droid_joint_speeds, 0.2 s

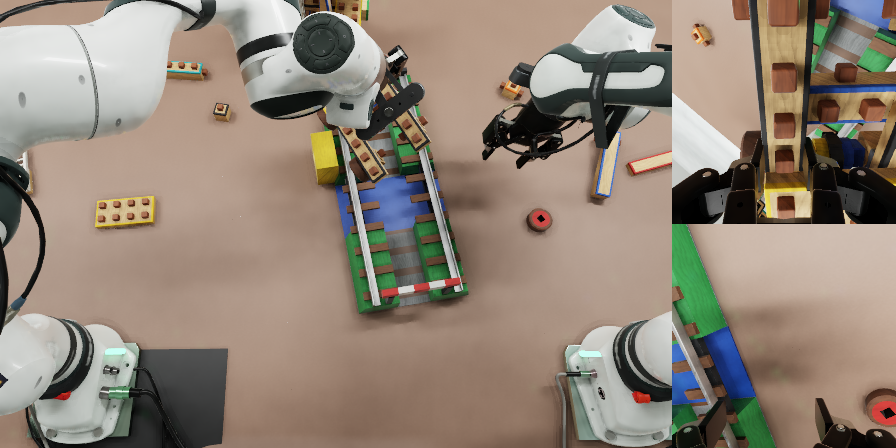R joints 10 -1 10 -143 29 135 4, 387 -312 130, -19 29 -94, -12 -95 -27, 76. L joints -38 18 -17 -107 35 149 68, 465 -54 278, 46 -27 -85, -41 78 -47, 32. Camera -93 19 1035, 35 1 -94, 0 -100 -1

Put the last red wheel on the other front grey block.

[0.00, -0.13, 0.04, -0.33, -0.21, 0.29, 0.26, 0.14, 0.00, 0.00, 0.00, 0.00, 0.00, 0.00, 0.00, 1.00]
